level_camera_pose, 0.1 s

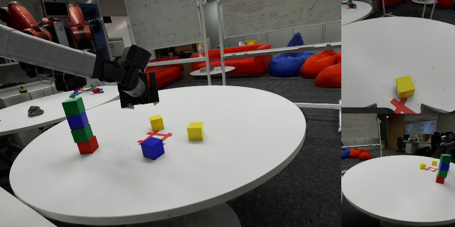R -128 194 701, -1 40 92, 100 0 1, 74. Camera 328, -5 32 95, 99 16 0
R468549425499540592600500501074

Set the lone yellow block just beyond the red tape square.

R472556431486536592599501515074
